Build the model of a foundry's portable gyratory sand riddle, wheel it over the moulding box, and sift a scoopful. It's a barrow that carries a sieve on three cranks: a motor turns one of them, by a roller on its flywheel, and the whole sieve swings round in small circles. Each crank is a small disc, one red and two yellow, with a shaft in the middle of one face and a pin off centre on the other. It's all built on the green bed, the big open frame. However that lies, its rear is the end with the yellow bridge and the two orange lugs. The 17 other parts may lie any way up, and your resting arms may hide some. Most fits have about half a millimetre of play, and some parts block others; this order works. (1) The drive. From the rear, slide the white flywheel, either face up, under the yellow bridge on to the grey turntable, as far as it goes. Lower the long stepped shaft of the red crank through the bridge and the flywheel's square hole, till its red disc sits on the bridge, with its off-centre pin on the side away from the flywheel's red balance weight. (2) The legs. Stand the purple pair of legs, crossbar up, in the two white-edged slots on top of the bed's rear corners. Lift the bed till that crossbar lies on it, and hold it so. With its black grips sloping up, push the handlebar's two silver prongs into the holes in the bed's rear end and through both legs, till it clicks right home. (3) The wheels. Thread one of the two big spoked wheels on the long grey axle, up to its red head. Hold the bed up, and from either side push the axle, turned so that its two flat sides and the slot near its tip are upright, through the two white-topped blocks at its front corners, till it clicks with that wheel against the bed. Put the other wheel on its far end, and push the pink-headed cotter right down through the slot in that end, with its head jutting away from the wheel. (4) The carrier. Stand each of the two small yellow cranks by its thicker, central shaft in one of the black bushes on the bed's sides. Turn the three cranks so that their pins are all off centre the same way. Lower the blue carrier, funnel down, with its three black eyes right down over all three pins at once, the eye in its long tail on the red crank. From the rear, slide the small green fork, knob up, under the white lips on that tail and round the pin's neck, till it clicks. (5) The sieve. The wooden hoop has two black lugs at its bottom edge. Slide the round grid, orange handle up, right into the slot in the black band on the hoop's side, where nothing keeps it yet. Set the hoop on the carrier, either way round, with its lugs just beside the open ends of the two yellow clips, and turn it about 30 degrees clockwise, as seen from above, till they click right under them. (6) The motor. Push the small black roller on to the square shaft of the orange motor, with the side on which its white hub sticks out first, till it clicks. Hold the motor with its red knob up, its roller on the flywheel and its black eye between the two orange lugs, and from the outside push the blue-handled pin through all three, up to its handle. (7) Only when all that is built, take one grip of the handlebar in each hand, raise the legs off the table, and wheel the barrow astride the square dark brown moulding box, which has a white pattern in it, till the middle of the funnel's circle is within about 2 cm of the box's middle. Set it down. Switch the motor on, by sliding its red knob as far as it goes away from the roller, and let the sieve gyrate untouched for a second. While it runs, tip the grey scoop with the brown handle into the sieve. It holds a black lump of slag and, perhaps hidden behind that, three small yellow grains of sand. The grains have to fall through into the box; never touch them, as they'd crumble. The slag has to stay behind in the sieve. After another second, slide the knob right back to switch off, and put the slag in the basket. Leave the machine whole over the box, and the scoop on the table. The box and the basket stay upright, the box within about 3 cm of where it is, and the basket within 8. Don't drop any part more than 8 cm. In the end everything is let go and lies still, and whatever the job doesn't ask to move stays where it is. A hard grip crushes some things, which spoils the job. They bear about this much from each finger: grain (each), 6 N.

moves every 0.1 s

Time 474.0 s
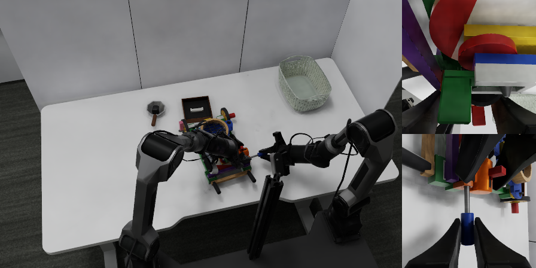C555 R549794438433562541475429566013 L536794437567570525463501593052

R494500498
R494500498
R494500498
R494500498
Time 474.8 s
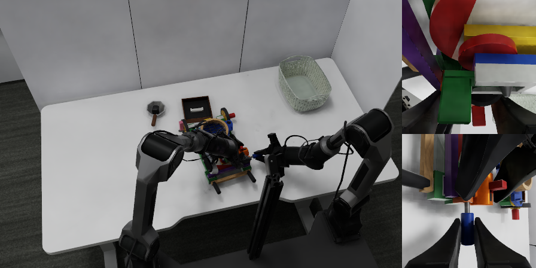C555 R544794436434562542476429566013 L536794437567570525463501593052

R493500498500500501490
R493500498
R493500497
R493499498
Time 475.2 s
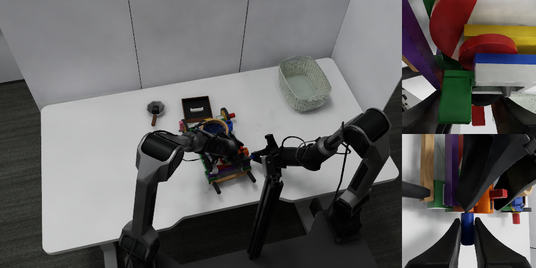C555 R542795436433562541476429567013 L536794437567570525463501593052

R495499499
R497499499
R497500499
R497500499
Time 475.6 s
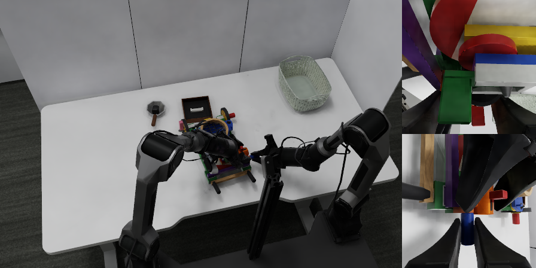C555 R542795436434562542476429567013 L535794438567570526463501593052

R497499499
R497499499
R497500499
R497500499
R499499500500499500520 L500500500500501500520
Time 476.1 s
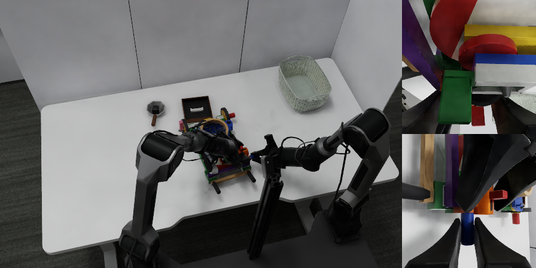C555 R542795436434562542476429567013 L535794438567570526463501593052

R501499500500499500520 L500500500500501500520
R505496498500500501514 L497496497500501500510
R509493494 L494491495
R518485489 L485482492
